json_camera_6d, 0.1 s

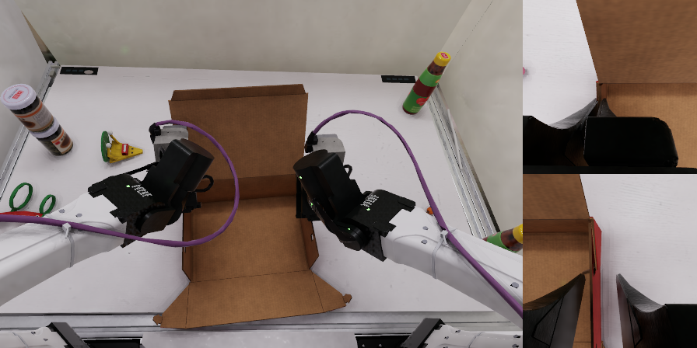R 101 51 678, -11 -25 96, 99 -6 10, 34. L -162 38 666, -10 -24 97, 99 -8 9, 5. Camera 702, 4 -51 -86
{"right": {"position": [0.101, 0.051, 0.678], "rotation": [-0.028, -0.966, -0.257, 0.993, -0.055, 0.101], "gripper": 0.034}, "left": {"position": [-0.162, 0.038, 0.666], "rotation": [-0.054, -0.969, -0.243, 0.993, -0.077, 0.086], "gripper": 0.005}}

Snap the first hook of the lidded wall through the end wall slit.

{"right": {"position": [0.104, 0.057, 0.685], "rotation": [-0.045, -0.969, -0.241, 0.993, -0.070, 0.093], "gripper": 0.034}, "left": {"position": [-0.162, 0.038, 0.666], "rotation": [-0.054, -0.969, -0.243, 0.993, -0.077, 0.086], "gripper": 0.000}}
